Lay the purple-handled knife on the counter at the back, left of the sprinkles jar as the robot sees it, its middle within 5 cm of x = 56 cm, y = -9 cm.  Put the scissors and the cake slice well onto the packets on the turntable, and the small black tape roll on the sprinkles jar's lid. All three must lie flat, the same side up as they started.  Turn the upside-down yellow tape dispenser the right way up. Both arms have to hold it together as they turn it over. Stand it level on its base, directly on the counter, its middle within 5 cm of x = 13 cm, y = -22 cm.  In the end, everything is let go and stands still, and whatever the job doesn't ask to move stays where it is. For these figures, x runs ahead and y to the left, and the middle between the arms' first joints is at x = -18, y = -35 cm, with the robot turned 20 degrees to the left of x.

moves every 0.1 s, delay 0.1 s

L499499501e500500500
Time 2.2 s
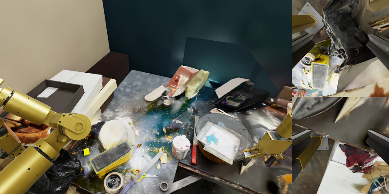C542 R623693347499600499600501497092e666640319 L384666334502600503427500568092e432614342

R500499503 L497498503500502501500e499500500
R500499503 L494494506500506503500e499499500
R500499502 L490490509500508504500e499497501
L488487512501510505500e499495501
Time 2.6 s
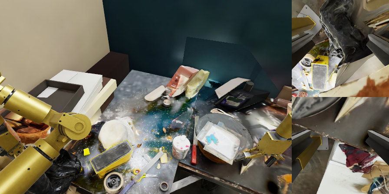C542 R623693347499600499600501497092e666640319 L382663336499600503432497573092e432613342

L487483516501513507500e499494501
L485480519501515508500e500494501
L484476521500518509500e499492501
L500500500500500500500
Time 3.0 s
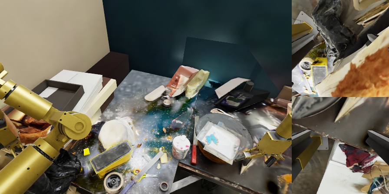C542 R623693347499600499600501497092e666640319 L380660338495600504436493576090e432611342

L500500500500500500500
L498500497
hold
hold
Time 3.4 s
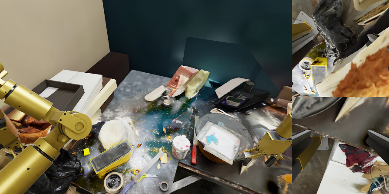C542 R623693347499600499600501497092e666640319 L380660338495600504436493576090e433611342

hold
L499498494498498502500
L500496488498497503500
L500495487498497504500
L500495489498497504500e510498495
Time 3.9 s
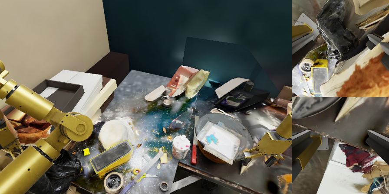C542 R623693347499600499600501497092e666640319 L380658334491600502433493574090e434611341

L496483496495494507500e511496494
L493471502492490510500
L493472503493492510500
L494477502495493509500
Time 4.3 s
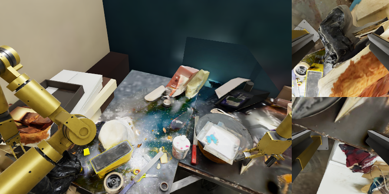C542 R623693347499600499600501497092e666640319 L378651333480598493426490567090e437610339

L494479502495493508500
L494479502494494507500
L494480502495494507500
L494481502495494507500e503491499
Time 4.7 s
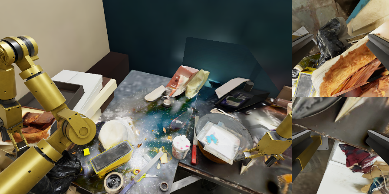C542 R623693347499600499600501497092e666640319 L375641335470594483421485560090e437608340

L495482502495494507500e503490499
L497482502496495506500
L498490501497498503500
L499498500
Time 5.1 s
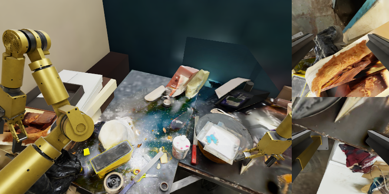C542 R623693347499600499600501497092e666640319 L373633335462589475418481554090e437606340

hold
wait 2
L499499503e499499500
L498497510501503501500e499498500
L497493519501508502500e500496500
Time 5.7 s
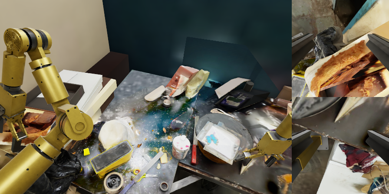C542 R623693347499600499600501497092e666640319 L373633336462589475419481555090e436605340

L496489528500511502500e500493500
L498486537500514503500e500489500
L501484543500516503500e500488500
L505484548499519503500e499486500
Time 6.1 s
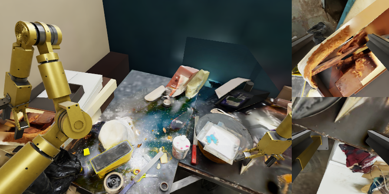C542 R623693347499600499600501497092e666640319 L373627353454587484433477571091e436601340

L510484551498521503500e499485499
L517485551497521502500e499484499
L524488548496522501500e499482499
L529491543494523501500e499483498
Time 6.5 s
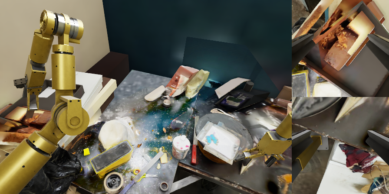C542 R623693347499600499600501497092e666640319 L381622375449586497461479590091e436594340

L534496537493522501500e499483498
L536500529491521501500e499482497
L537504520489520501500e499481497
L538507511488518500500e499482496
